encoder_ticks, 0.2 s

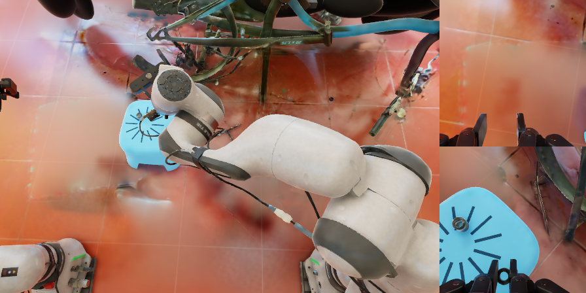R joints 47 24 4 -100 -10 148 15, 487 113 258, 32 29 -90, 67 -74 0, 16. L joints 3 -19 9 -136 2 129 2, 489 578 333, 21 3 -98, 14 -99 0, 36. Camera 85 -87 1034, 33 1 -94, 2 -100 -1
2585,2317,2097,914,1938,3730,2220,16,2086,1833,2145,504,2073,3515,2072,36

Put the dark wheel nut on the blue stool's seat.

2608,2371,2101,972,1925,3719,2229,0,2086,1833,2145,504,2073,3515,2072,36
